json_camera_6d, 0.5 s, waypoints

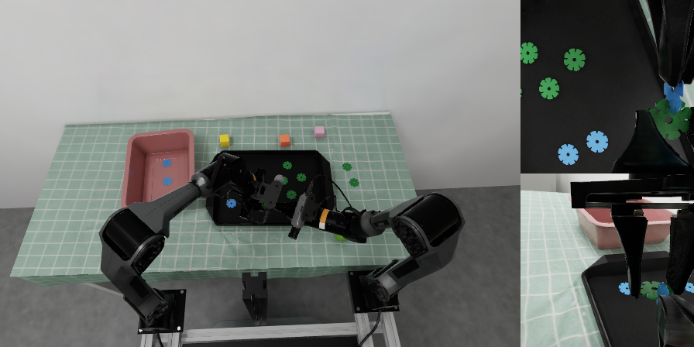R 49 97 858, -87 -18 46, 35 -88 32, 1. L 6 85 872, 34 44 83, -34 88 -32, 31. Camera 932, -1 -49 -87
{"right": {"position": [0.049, 0.097, 0.858], "rotation": [-0.346, -0.441, -0.828, 0.351, -0.879, 0.322], "gripper": 0.001}, "left": {"position": [0.006, 0.085, 0.872], "rotation": [0.874, 0.173, -0.454, -0.342, 0.882, -0.323], "gripper": 0.031}}

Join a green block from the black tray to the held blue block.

{"right": {"position": [0.049, 0.097, 0.859], "rotation": [-0.348, -0.442, -0.827, 0.351, -0.879, 0.323], "gripper": 0.000}, "left": {"position": [0.008, 0.087, 0.870], "rotation": [0.866, 0.170, -0.471, -0.349, 0.879, -0.325], "gripper": 0.048}}
